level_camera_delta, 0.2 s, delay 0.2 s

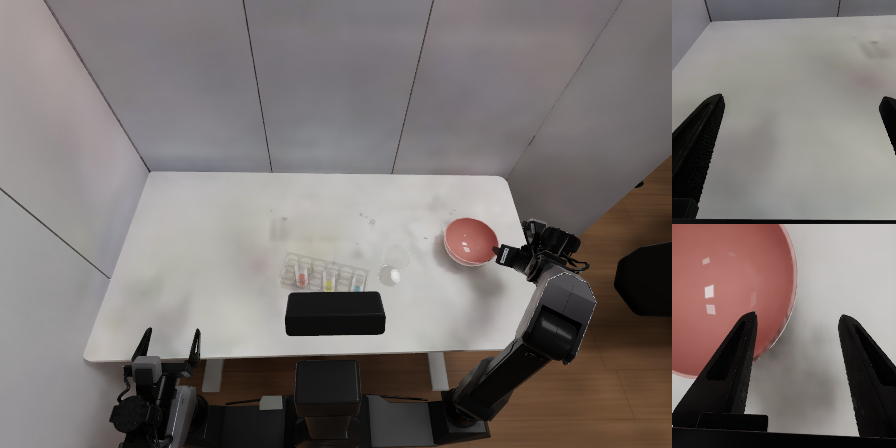R 471 867 469, -3 73 68, 97 19 -16, 49. L -332 819 230, -1 5 100, 100 4 1, 98. Camera 965, 2 84 53, 100 -3 0

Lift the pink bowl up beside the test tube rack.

R497523528501500500499
